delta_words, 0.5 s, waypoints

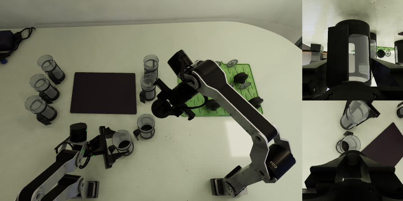R 27 610 249, -51 85 -11, -71 -34 62, 26. L -116 773 168, 87 44 23, -27 3 96, 68. Camera 867, -1 91 42, 100 1 0

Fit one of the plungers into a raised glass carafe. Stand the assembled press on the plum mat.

R left 102 up 82 near 53 tipnear 27 cw 2 tipleft 10 close 26 L right 2 up 22 away 6 tipaway 2 ccw 1 close 42
